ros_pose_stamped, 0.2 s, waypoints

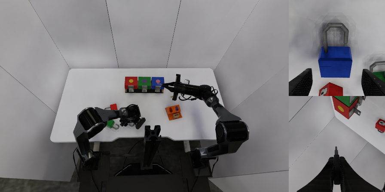R 359 -111 267, 45 82 -36, -75 12 -65, 7. L 238 118 59, 21 27 -94, -78 62 0, 65. Camera -140 27 1003, 50 -2 -86, -1 -100 2
right_pose: {position: {x: 0.3587, y: -0.1108, z: 0.2671}, orientation: {x: -0.657, y: 0.497, z: 0.085, w: 0.561}}
right_gripper: {position: 0.0067}
left_pose: {position: {x: 0.2375, y: 0.1176, z: 0.0593}, orientation: {x: -0.427, y: 0.887, z: 0.076, w: 0.157}}
left_gripper: {position: 0.0651}

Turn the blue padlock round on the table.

right_pose: {position: {x: 0.3587, y: -0.1108, z: 0.2671}, orientation: {x: -0.656, y: 0.498, z: 0.085, w: 0.561}}
right_gripper: {position: 0.0000}
left_pose: {position: {x: 0.2433, y: 0.1227, z: 0.0299}, orientation: {x: -0.428, y: 0.887, z: 0.074, w: 0.157}}
left_gripper: {position: 0.0658}
